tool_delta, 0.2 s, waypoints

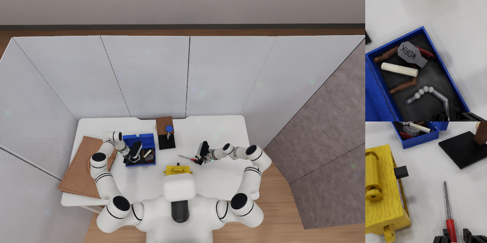R 114 1362 479, -48 86 17, 31 -1 95, 27. L -308 1361 468, 8 100 -4, -35 -1 -94, 17. Camera 1395, 2 87 49, 100 -2 0

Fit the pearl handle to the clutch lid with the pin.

R500498509501500500499 L500499508500500500501
